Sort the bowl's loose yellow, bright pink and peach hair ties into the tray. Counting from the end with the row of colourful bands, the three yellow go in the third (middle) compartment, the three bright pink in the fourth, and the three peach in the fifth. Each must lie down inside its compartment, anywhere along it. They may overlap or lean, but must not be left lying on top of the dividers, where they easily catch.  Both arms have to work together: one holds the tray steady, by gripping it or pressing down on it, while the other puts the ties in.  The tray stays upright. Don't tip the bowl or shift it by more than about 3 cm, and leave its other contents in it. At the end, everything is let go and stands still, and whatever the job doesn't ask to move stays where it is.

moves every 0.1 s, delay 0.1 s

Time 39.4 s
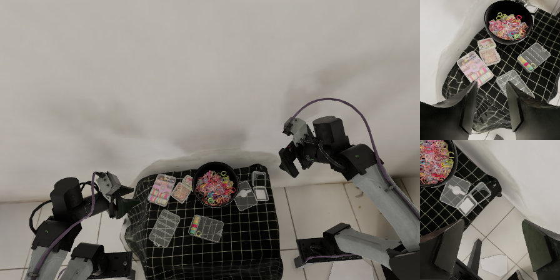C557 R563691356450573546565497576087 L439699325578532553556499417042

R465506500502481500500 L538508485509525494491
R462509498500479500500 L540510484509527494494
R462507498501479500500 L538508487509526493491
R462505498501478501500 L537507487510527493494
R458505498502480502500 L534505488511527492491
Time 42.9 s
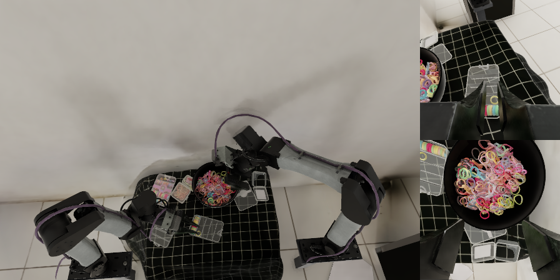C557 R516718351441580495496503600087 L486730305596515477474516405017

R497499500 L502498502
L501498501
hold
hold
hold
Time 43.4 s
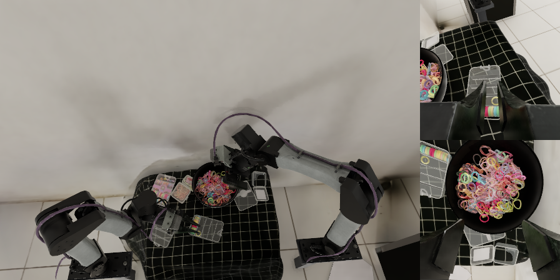C557 R515717351440580495495503600087 L487729305596514477475516405017

R500509500500502494460 L498504501
R499518502500503487460 L497508502500501501500
R498526504501505482461 L496514502499501503500
R504531506501508477484 L496516500498501504500
R512524504501509480491 L496511500499502503500
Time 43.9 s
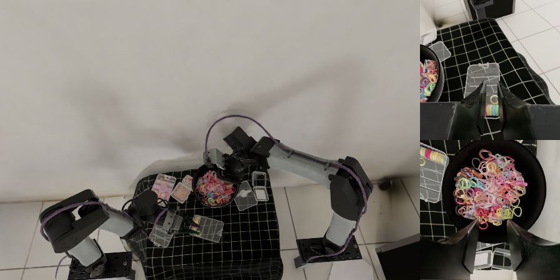C557 R510721352445583494493502600037 L487732305596516477475514404017

R515522504500509482500 L496510500499501502500
R516520504500509483500 L496509500499501502500
R514520505500509484500 L496511499498501503500
R514520503500508485500 L496509499
R515517501500507486500 L496507500
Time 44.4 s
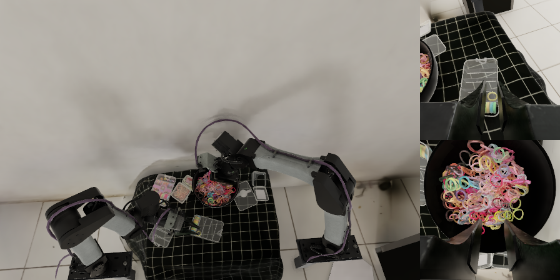C557 R509730353458591498498502600033 L486735305595518476474511404017

R515512501500507488500 L496506500499501501500
R514507502500506490500 L496507500499501502500
R514505501500506491500 L496508499
R514504501500505492500 L495510499498501503500
R514505500499505492500 L495511499498501503500
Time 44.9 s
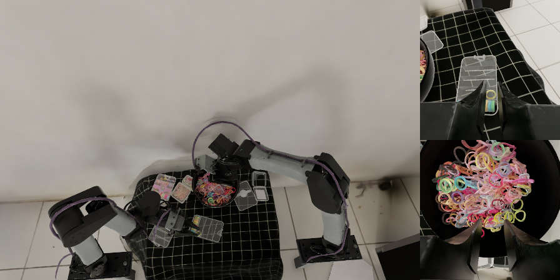C557 R509731353461592498499501600033 L486737304595520476474509404017

R514505500499505492500 L496508499
R512504500499504494500 L496507499
R510503499500503495500 L496505500
R506502499500502497500 L497504500
R503501500 L497503500
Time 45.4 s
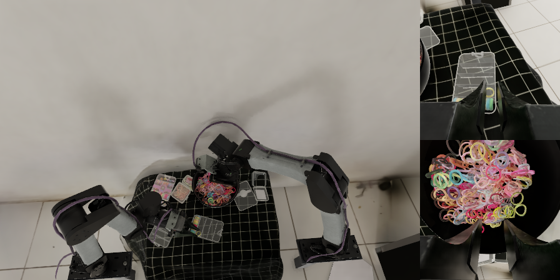C557 R511732353467594500504501600033 L486739304595521476474507404017

L497503500
L497503500
L497503500
L498502498
L498501497
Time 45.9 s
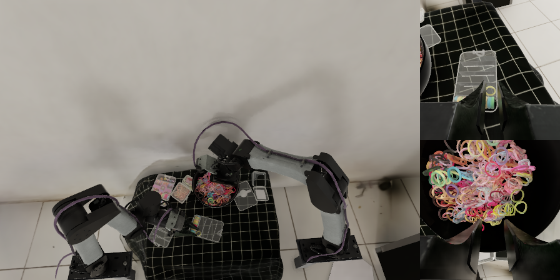C557 R512732353468595500504501600033 L485739305595521476474507404017

L499501497
L499501498
L499501499
hold
hold
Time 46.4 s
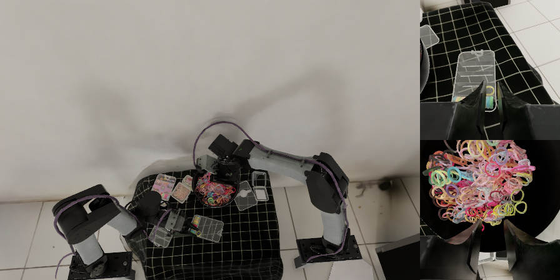C557 R512732353468595500504501600033 L485739304594521475473507404017

hold
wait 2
R501504499499499499500 L499503500499500501500
R501507499 L498506499
R502509498498499498500 L498509498498500502500
R502509498 L498511498497500503500
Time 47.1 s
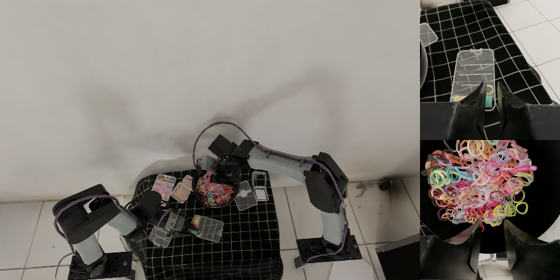C557 R512734353469595499505502600033 L485741304594523475473505404017

R502509497498500498500 L498510498498500503500
R502509497 L498509498498499502500
R502508498498500498500 L498508498
R502506498 L499506499
R502504498
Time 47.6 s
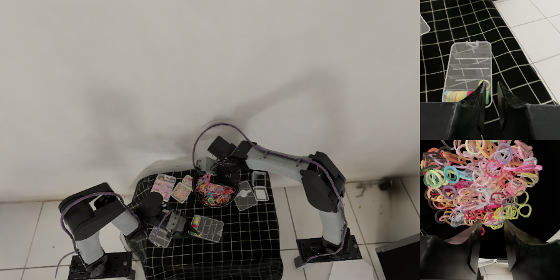C557 R513736353471596498505503600033 L484744303593525474473502404017

R500501499
hold
hold
hold
hold
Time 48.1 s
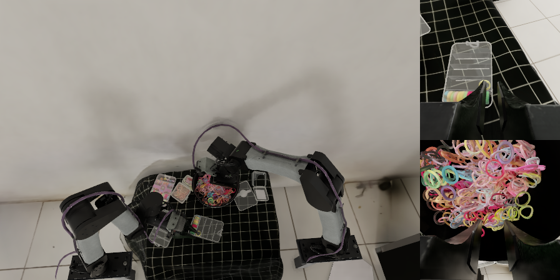C557 R513737353471596498505504600033 L484744303593524474473502404017

hold
hold
hold
hold
hold
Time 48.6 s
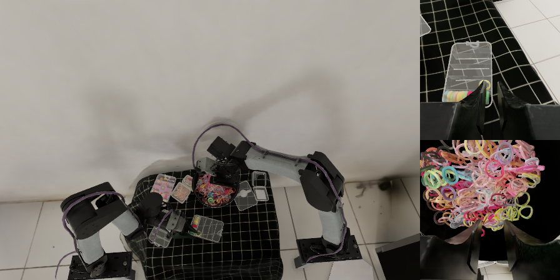C557 R513736353471596498505503600033 L484744303594524474473502404017

hold
hold
R500501499500499500477 L499501500500500501493
R500501499500499500477 L499501500499500501493
R500500499500499500486 L499501500499500501495
R500500499500500500491
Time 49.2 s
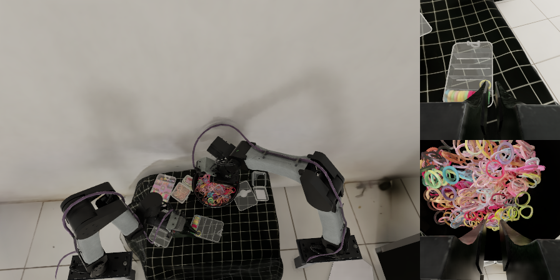C557 R513736353471596498504504600019 L484744304594524475474502404010

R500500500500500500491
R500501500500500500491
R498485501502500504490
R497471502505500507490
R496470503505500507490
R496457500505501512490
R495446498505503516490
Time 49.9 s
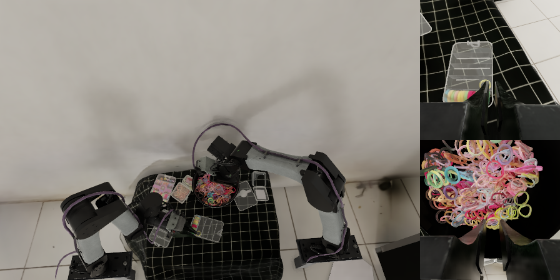C557 R512734353470595499504503600019 L484744304594524475474502404009

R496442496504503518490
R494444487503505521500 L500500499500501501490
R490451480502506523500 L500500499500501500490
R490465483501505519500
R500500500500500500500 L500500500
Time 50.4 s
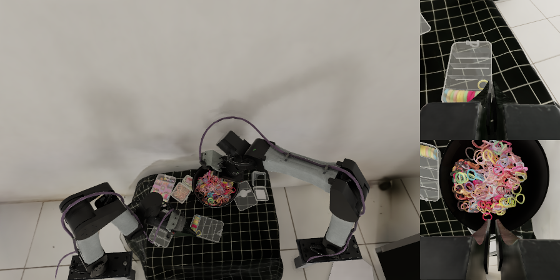C557 R512719348455589503508500600007 L484744303594525475473501404001

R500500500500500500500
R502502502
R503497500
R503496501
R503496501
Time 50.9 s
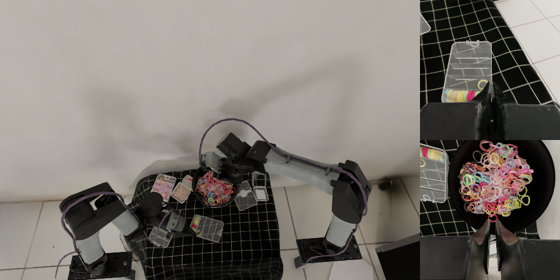C557 R512719347454589502507502600007 L484744303593525474473501404001

R504507506501500497527
R504516511501499494527
R505523514501499491516
R504519513501499493500
R503514514503499494500
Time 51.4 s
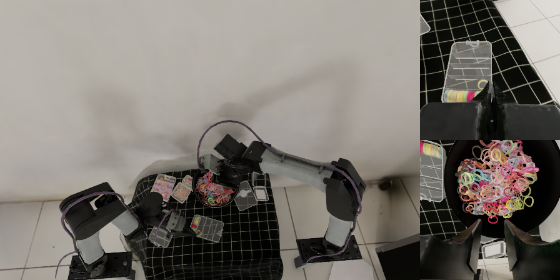C557 R512724347459591499506504600034 L484744303593525474473502404001

R503508515504499496500
R502508517504500497500
R503510516503500496500
R504509517503501496500
R504508517504501497500
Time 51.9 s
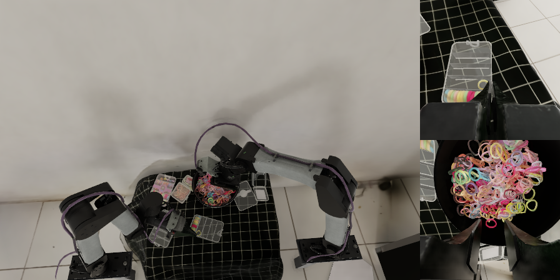C557 R511728348463593497503504600034 L484744303593525474473502404001

R505507517504501497500
R505507517504501497500
R504507516503501497500
R503504515503501498500
R503501514503501499500
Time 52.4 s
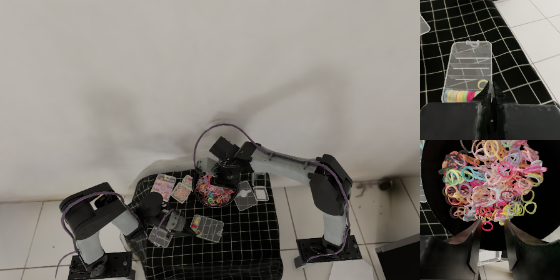C557 R512732350466594497503504600034 L484744303593525474473502404001

R503499513504502499500
R503499513504502499500
R503499512503502499500
R503499510503501500500
R502500507
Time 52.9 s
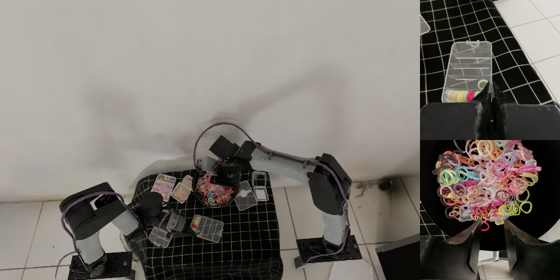C557 R512731352466594499504502600034 L484744303593525474473501404001

R501501503
hold
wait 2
R499505499499500499500
R499509499
R499511499498500498500
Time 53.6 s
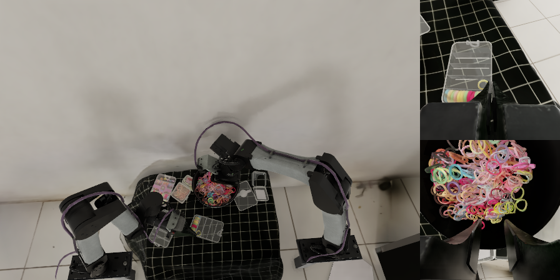C557 R513732353467595500504501600034 L484744303593525474473501404001

R498511500
R498510500498500498500
R497509501
R497507501499500499500
R497503501
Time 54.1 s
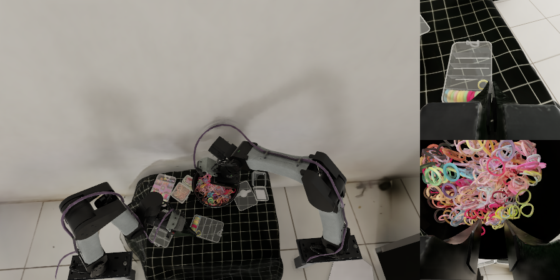C557 R513737353471596498504504600034 L484744303593525474473502404001

R496500501
R497501500
R497501500
R498501500
R498501500
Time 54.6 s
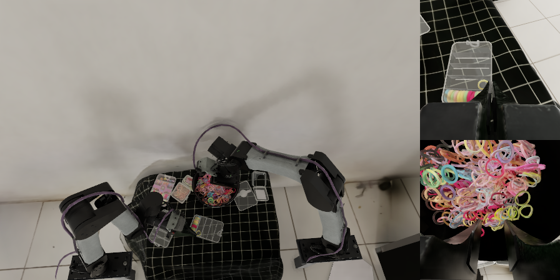C557 R513737353471596498504503600034 L484744303593525474473502404001

hold
hold
hold
R500501499500500500477
R500501499500500500477
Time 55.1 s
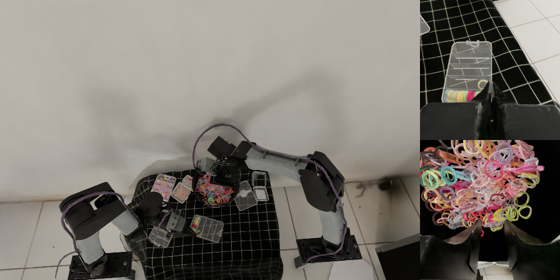C557 R513737353471596498504503600025 L484744303593525474473502404001

R500501499500500500486
R500500500500500500490
R500500500500500500490
R500500500500500500490
R498485501502500503490
R496470502505500507490
R494447499505499515490
R493425495504497522490
R487420483504496529490
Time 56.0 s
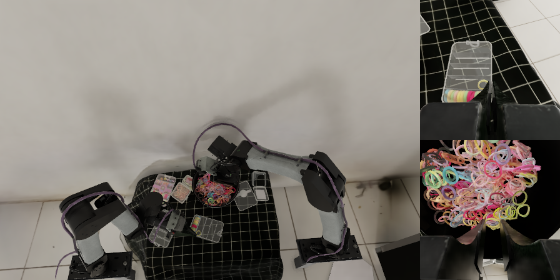C557 R512731353465594500504501600022 L484744303593525474473502404001

R484429471502494532490
R481453461500493532490
R476470457498493532490
R469477453498492532490
R464474452499492534490
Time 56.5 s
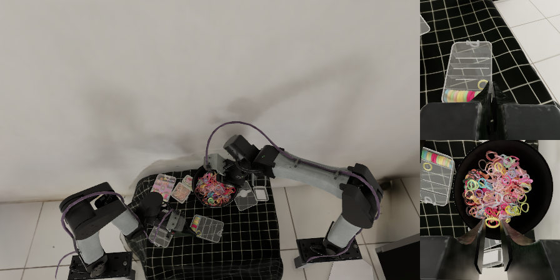C557 R510719342440580499499500600022 L484744303593525474473502404001

R466468465501494531490
R467466467502494533490
R466467466502494535490
R468475459501495529490
R466478457501496523490
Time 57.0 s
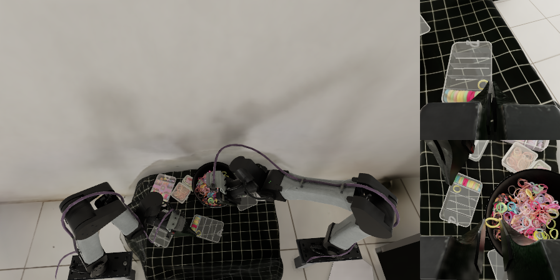C557 R503723327422563494493500600022 L484744303593525474473502404001

R465477460502498520490
R474478476502501516490
R479492480501503511490
R481503480500504508490
R480512472500503506490
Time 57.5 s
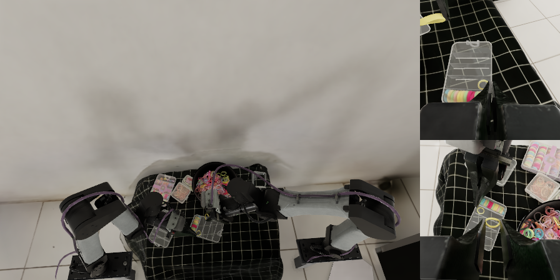C557 R493722315415553492489497599022 L484744303593525474473502404001

R485508477500502506490
R490508490500503504490
R494507501500504503490
R496511502499503501490
R498511500499502500490
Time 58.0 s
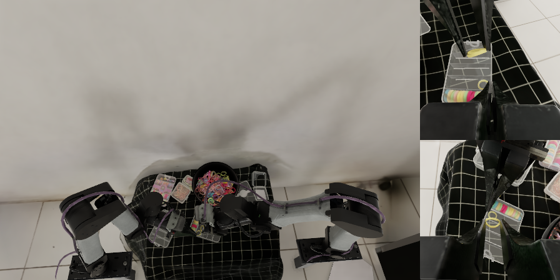C557 R491732309418556492489498599022 L484744303593525474473502404001

R498508499499502501490
R498501499
R498499499499501503490
R498499498499501502490
R498501498
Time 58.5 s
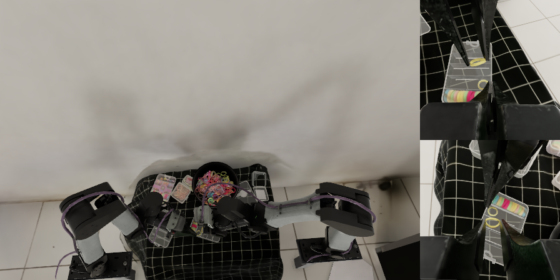C557 R491736309420559492490500599022 L484744303593525474473502404001

R499502498499501502490
R498501498499501502490
R498499498
R498496499499501503490
R497494499500501504490
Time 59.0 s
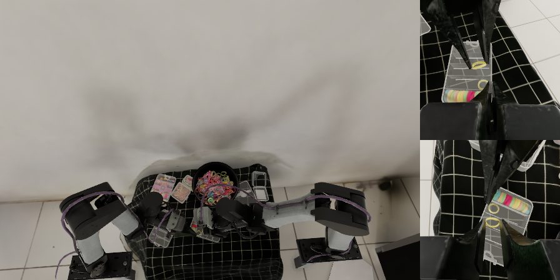C557 R492740309422562491490501599022 L484744303593525474473502404001

R497492499500501504490
R497492499500501504490
R497493499500501504490
R497492499500501504490
R497493498500501504490
R498494498
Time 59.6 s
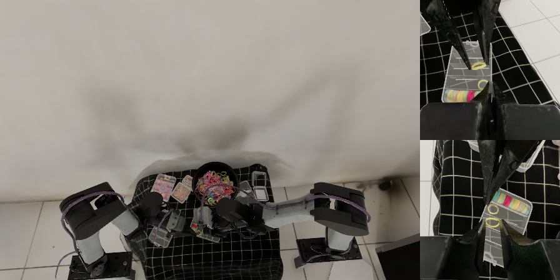C557 R492740309421561492490500600022 L484744304593525474473502404001

R498494498
R499494499
R499495500
R500495500
R499495500
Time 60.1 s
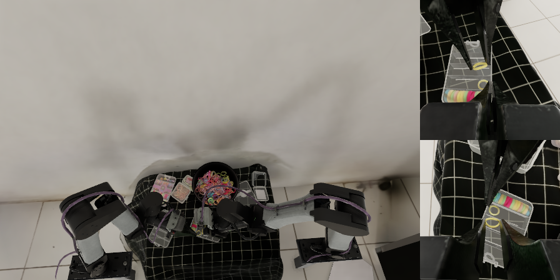C557 R491739308420560492491501600022 L484744303593525474473502404001

R499495500
R499495500
R500496500
R500497500
hold
hold
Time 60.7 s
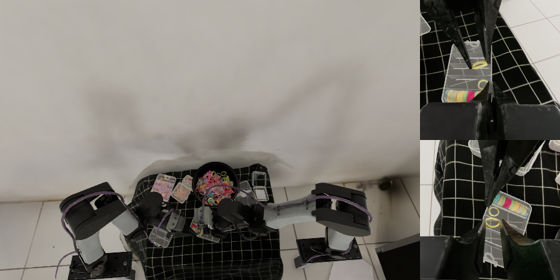C557 R491738308419558492491500600022 L484744303593525474473502404001

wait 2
R501507499499499498490
R501512498499499496490
R502515498499499495490
R502517498499500495490
R502517498499500495514
R502517498499500495511
R502517499499500495508
R502517500499500495500
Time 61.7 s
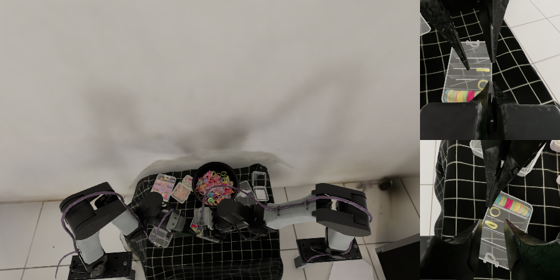C557 R491739308420559492490500600032 L484744303593525474473502404001

R502514500499500496500
R500507501
R497491501500500502500
R495480502501500505500
R498464511504495499500
R500449520506490494500
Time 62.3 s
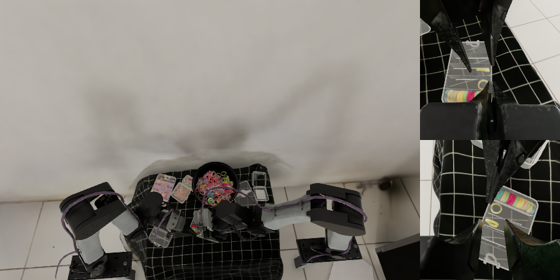C557 R492742308422562492490501600032 L484744303593525474473502404001

R503438531509486490500
R512439537510482486500
R525463534509480480500
R533484528508478475500
R536501525507477473500
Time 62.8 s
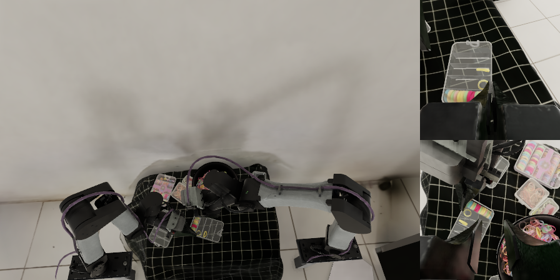C557 R487718323428569493479489597032 L484744303593525474473502404001

R535512525506477472500
R536518528505477472500
R535515530505477474500
R534512530505477475500
R533511529505478476500
